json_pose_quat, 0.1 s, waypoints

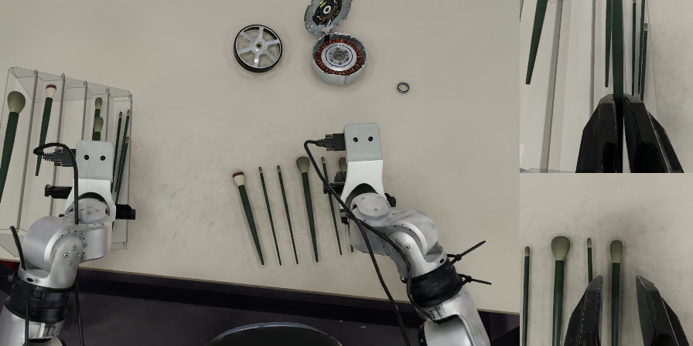R 375 -139 54, 74 -1 -67, -1 -100 0, 26. L 373 236 88, 71 17 -68, -2 -97 -26, 6. Camera 0 4 849, 44 -1 -90, -7 -100 -2
{"right": {"position": [0.375, -0.139, 0.054], "rotation": [0.004, 0.913, -0.006, 0.407], "gripper": 0.026}, "left": {"position": [0.373, 0.236, 0.088], "rotation": [0.118, -0.915, 0.059, -0.380], "gripper": 0.006}}

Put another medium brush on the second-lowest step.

{"right": {"position": [0.375, -0.139, 0.044], "rotation": [-0.002, 0.912, -0.006, 0.409]}, "left": {"position": [0.373, 0.238, 0.078], "rotation": [0.110, -0.916, 0.058, -0.382], "gripper": 0.000}}
